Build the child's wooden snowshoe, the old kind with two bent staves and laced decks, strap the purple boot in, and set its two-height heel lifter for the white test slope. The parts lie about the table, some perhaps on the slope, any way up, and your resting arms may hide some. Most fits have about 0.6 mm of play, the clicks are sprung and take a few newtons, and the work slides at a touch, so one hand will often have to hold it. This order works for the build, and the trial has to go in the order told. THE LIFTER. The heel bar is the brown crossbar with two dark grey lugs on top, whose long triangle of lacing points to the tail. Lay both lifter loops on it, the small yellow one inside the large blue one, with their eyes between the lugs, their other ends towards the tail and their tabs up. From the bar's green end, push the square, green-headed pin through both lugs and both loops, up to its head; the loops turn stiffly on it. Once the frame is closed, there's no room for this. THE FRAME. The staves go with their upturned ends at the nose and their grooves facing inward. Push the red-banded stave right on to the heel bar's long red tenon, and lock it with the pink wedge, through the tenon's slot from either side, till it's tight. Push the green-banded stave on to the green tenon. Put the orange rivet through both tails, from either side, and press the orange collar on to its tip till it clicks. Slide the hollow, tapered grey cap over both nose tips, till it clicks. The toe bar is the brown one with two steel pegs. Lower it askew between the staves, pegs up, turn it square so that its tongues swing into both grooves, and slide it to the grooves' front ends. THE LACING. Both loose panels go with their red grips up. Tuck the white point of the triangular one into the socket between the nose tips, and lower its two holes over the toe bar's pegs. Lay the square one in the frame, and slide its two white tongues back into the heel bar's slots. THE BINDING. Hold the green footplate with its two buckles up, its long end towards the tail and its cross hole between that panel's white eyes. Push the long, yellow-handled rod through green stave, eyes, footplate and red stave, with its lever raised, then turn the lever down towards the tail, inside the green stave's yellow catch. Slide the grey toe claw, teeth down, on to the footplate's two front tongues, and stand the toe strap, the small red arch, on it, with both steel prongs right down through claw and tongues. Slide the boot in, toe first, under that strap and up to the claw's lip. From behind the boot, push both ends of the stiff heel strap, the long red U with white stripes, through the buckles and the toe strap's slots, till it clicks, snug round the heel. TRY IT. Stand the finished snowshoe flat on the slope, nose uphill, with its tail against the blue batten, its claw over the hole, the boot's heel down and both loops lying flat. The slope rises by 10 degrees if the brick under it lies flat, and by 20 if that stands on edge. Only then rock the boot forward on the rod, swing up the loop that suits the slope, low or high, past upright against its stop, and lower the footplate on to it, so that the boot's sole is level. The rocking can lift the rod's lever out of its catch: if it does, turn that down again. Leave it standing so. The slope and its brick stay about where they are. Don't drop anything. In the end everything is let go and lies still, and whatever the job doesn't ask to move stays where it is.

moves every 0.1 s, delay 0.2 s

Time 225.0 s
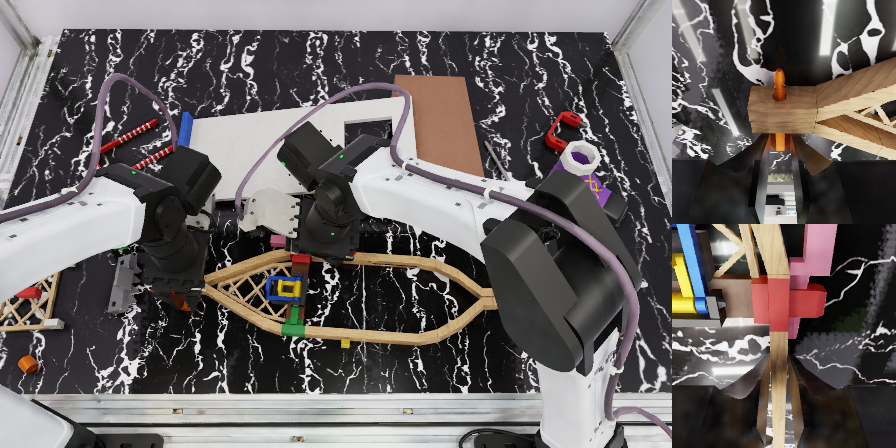C563 R502680324473596500505502600013 L450681307499600500600501493014

R502503493498498498490 L505498512505500498490
R502503495 L504499509504500498490
R501502497499499499490 L504499506503500498490
R501502499500500499490 L503499503501500498490
R501501501 L502499500500500499490
R502501502501502499490 L501499497499500499490
R502501502 L501499497
R502501502 L501499497
R502501502 L501499497
R502501502 L501499497
R501501501 L501499497
R501501501 L501499497
R501501502 L501499497
